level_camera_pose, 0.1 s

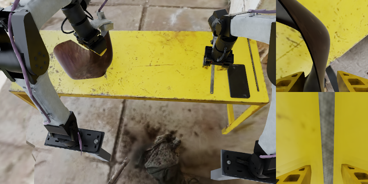R 245 691 442, -1 100 2, 98 1 -21, 37. L -203 567 458, 20 96 -17, 73 -26 -63, 41. Camera 704, -8 89 44, 100 9 0
R561673360499600502598501479037 L449642364520596483573474437041

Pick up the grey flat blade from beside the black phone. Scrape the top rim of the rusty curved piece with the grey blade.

R562674359500600501598500479000 L449642364520596483573474437000
